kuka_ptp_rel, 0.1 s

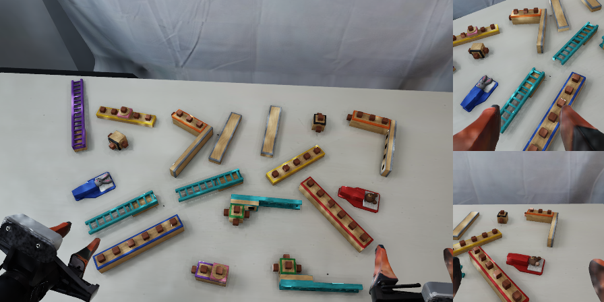R joints -2 -1 0 2 20 0, 178 -301 198, 97 -3 -22, -4 -100 -2, 99. L joints -9 26 -17 -3 32 14, 183 240 200, 78 -24 -57, -40 -90 -17, 45. Camera -7 -9 758, 55 3 -83, 5 -100 0

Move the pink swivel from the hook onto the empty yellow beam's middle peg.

L: PTP_REL {A1 -0.51, A2 5.10, A3 -2.98, A4 -3.25, A5 1.58, A6 6.79}
L: GRIP(45.4)
